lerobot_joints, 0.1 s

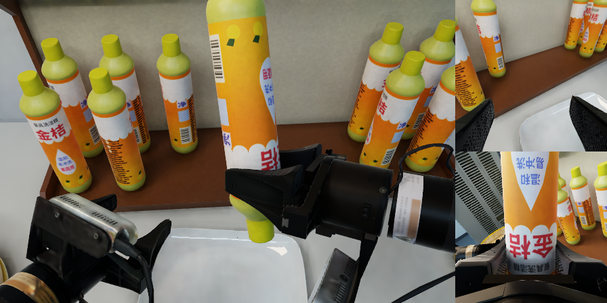R joints 32 78 -40 -57 -37 -110, 263 12 265, 43 89 -17, 78 -46 -42, 46. L joints -21 72 -12 13 -40 -10, 285 149 159, 83 -46 -31, -49 -87 0, 77. Camera 22 32 550, 69 0 -72, -1 -100 -1
{"right_j1.pos": 32.4, "right_j2.pos": 78.0, "right_j3.pos": -40.2, "right_j4.pos": -57.4, "right_j5.pos": -37.2, "right_j6.pos": -110.1, "right_grip.pos": 46, "left_j1.pos": -21.5, "left_j2.pos": 71.7, "left_j3.pos": -12.0, "left_j4.pos": 13.3, "left_j5.pos": -39.5, "left_j6.pos": -10.4, "left_grip.pos": 77}

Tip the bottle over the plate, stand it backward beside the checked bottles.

{"right_j1.pos": 32.5, "right_j2.pos": 78.3, "right_j3.pos": -40.2, "right_j4.pos": -58.0, "right_j5.pos": -36.8, "right_j6.pos": -110.2, "right_grip.pos": 2, "left_j1.pos": -21.5, "left_j2.pos": 71.7, "left_j3.pos": -12.0, "left_j4.pos": 13.3, "left_j5.pos": -39.5, "left_j6.pos": -10.4, "left_grip.pos": 78}
